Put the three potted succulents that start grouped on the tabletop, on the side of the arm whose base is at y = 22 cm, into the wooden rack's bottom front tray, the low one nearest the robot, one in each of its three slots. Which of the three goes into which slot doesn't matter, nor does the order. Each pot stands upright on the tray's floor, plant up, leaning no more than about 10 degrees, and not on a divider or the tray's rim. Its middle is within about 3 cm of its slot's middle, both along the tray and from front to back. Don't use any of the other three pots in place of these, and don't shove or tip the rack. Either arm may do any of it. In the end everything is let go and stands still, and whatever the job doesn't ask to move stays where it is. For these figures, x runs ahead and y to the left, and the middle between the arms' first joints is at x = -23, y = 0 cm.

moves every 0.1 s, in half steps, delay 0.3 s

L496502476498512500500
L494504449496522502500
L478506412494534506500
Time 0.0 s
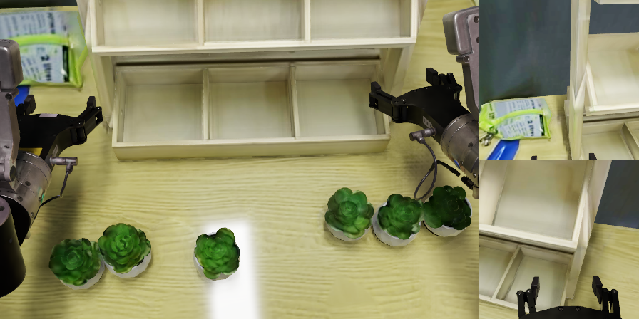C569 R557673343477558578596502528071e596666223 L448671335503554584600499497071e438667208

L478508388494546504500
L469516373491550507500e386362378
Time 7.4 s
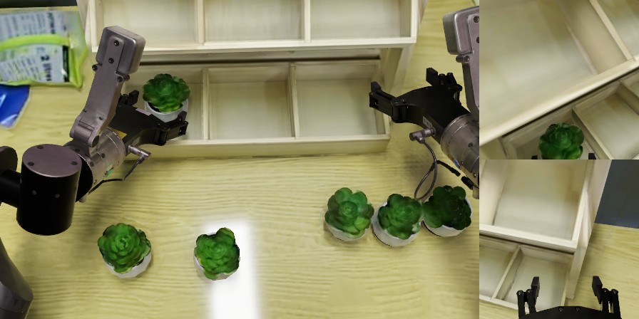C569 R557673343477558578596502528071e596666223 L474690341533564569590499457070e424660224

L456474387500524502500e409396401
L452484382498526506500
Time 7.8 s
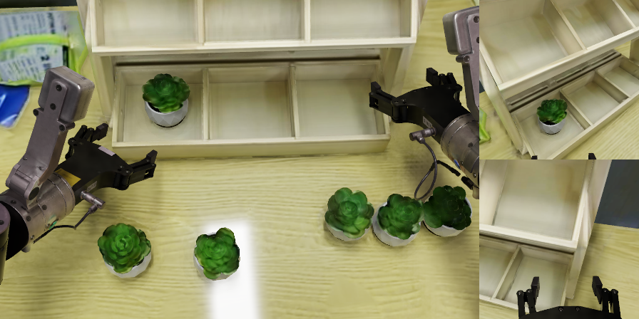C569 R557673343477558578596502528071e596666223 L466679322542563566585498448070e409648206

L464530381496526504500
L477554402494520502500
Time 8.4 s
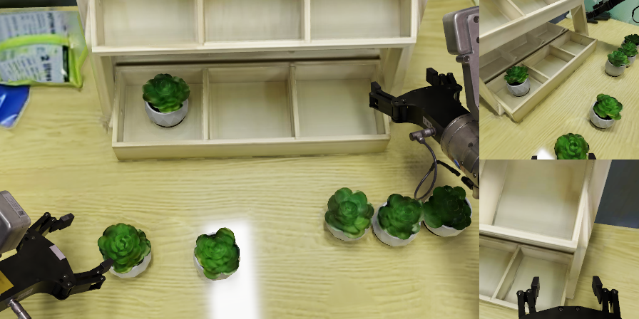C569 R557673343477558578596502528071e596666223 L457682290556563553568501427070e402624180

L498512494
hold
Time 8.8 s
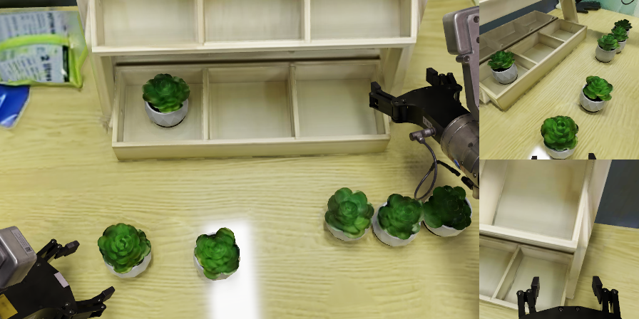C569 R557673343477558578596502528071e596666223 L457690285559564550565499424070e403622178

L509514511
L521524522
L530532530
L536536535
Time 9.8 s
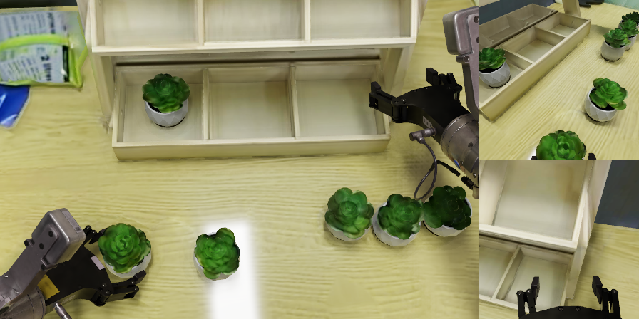C569 R557673343477558578596502528071e596666223 L466700292559564549565499424070e401631189

L500500502500498500460
L500500502500498500460
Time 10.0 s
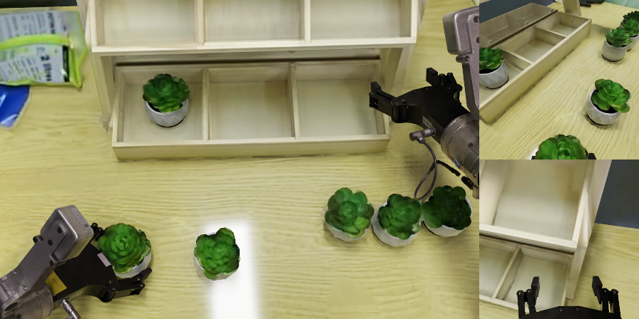C569 R557673343477558578596502528071e596666223 L467701294559564549565499424067e402633191

L500500502500500500460
hold
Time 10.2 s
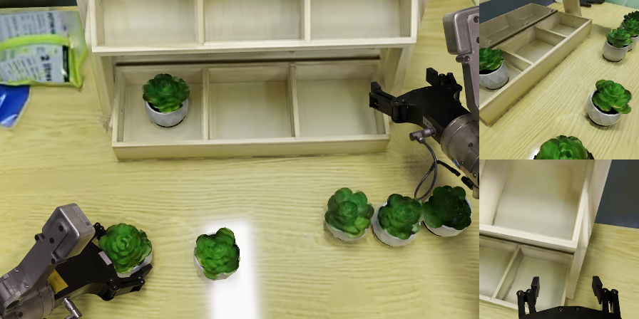C569 R557673343477558578596502528071e596666223 L467701294559564549565499424064e402633191

hold
hold
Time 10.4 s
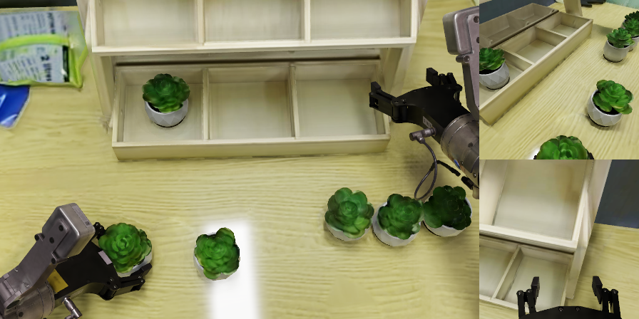C569 R557673343477558578596502528071e596666223 L467701294559564549565499424064e402633191

hold
L507480511
L517460521500496500490
L535432545502492498490
L548416564504490498490
L565420579506486498490
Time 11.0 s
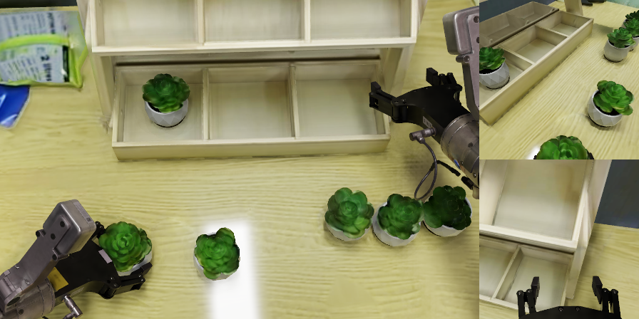C569 R557673343477558578596502528071e596666223 L467700295558565549566499424064e402634192

L570434587504482498490
L580452594504478496490
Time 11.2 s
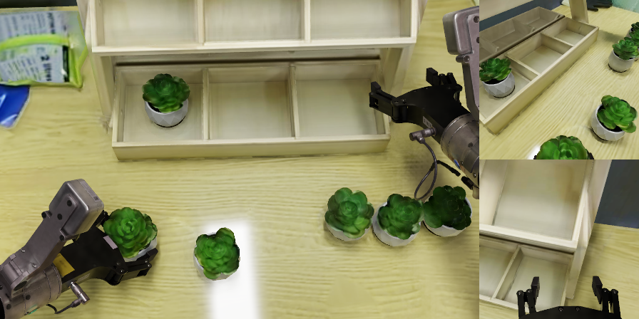C569 R557673343477558578596502528071e596666223 L470694299556566551568498427064e403637195

L583464600506474496490
L585482596502476496490
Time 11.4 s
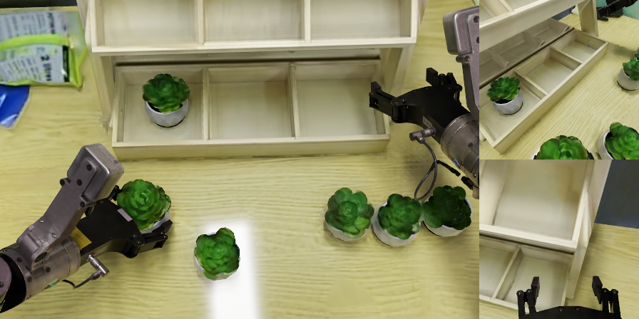C569 R557673343477558578596502528071e596666223 L476688307552566554573499432064e407644201

L584486594502478496490
L581492596502482496490
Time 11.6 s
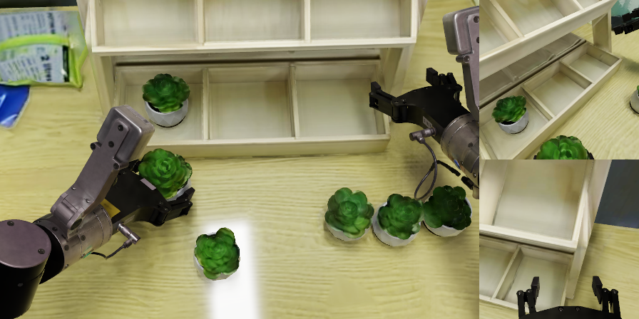C569 R557673343477558578596502528071e596666223 L483684317546566560579500439064e415654209

L584494594502488496490
L572502589500492498490e566502589
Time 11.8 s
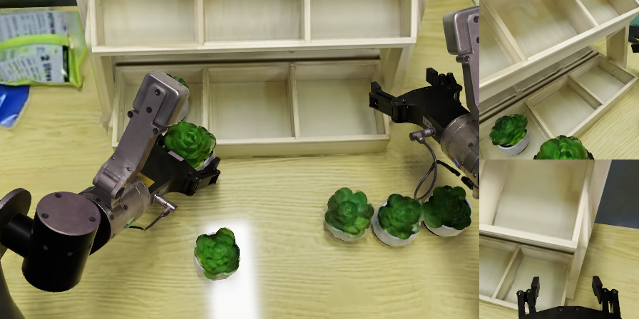C569 R557673343477558578596502528071e596666223 L490684326541565564584500446064e426662218

L566508583e548490584
L542526559
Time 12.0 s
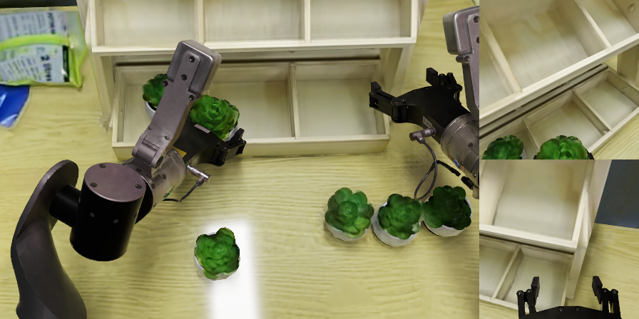C569 R557673343477558578596502528071e596666223 L498684336537565567587500452064e437665227

L530542536
L513556515
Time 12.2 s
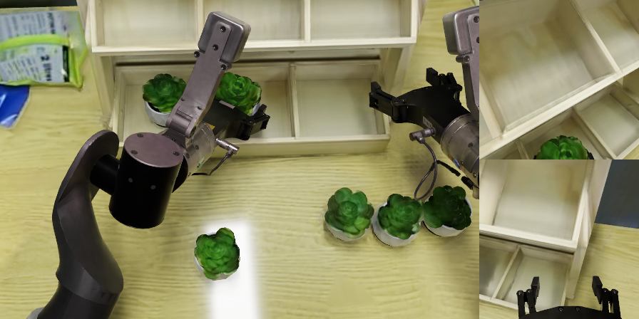C569 R557673343477558578596502528071e596666223 L505685344536565567589499454064e444666235

L506556504
L500544500
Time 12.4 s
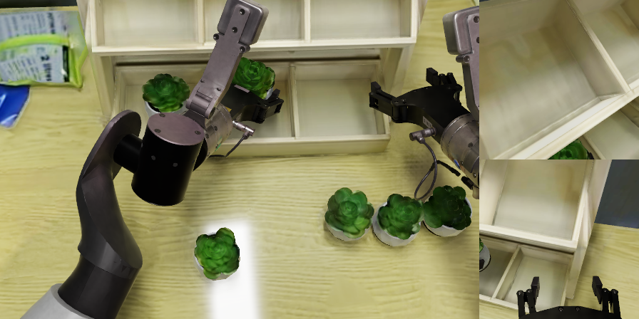C569 R557673343477558578596502528071e596666223 L509687350536564568589499454064e446665240

L498536496
L500516498
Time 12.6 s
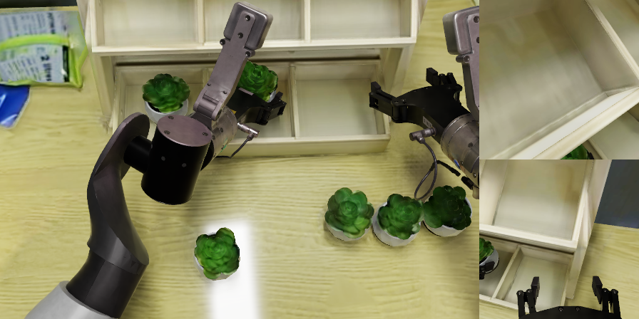C569 R557673343477558578596502528071e596666223 L510693351536564568589499454064e447665240

L500506498
hold
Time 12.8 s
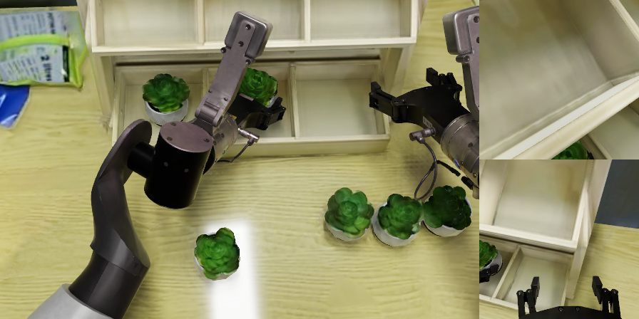C569 R557673343477558578596502528071e596666223 L510697351536564568589499454064e446665239

hold
L500500498500498500514
